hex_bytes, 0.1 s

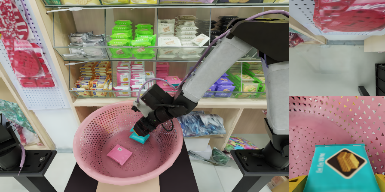R -13 438 427, -53 76 37, 57 -1 82, 57. L -577 108 518, -1 88 48, 100 1 1, 94. Camera 415, 0 56 83, 100 1 0

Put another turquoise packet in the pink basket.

8077FD8038008008006A8800800800800800800000
